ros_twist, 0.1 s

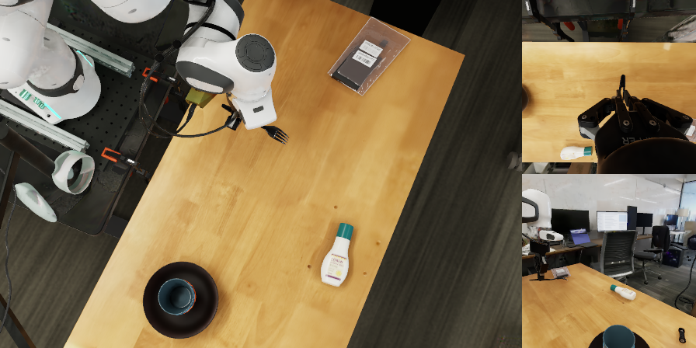R 396 116 146, -12 -1 -99, -3 100 0, 13. Camera 648 -285 1420, -11 22 -97, 90 44 0

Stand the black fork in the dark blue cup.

twist: {linear: {x: 0.007, y: -0.082, z: 0.024}, angular: {x: 0.00, y: 0.16, z: -0.01}}
gripper: {position: 0.000}
